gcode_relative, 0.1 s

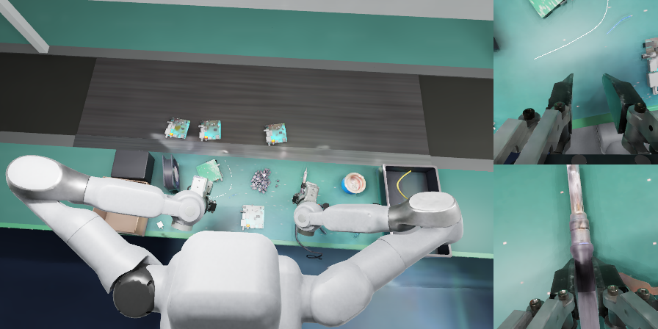R 361 -243 18, 45 -8 -89, -15 -99 1, 17. L 274 127 167, 26 -5 -96, -19 -98 0, 27. Camera 62 -25 1263, 32 2 -95, 6 -100 0

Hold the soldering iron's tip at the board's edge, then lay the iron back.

T1 G91 G1 X0.8 Y-0.4 Z0.3 A0.0 B-0.3 C-0.1 S28.6
T2 G91 G1 X-3.6 Y-15.3 Z-11.4 A-0.1 B-0.9 C1.7 S27.8
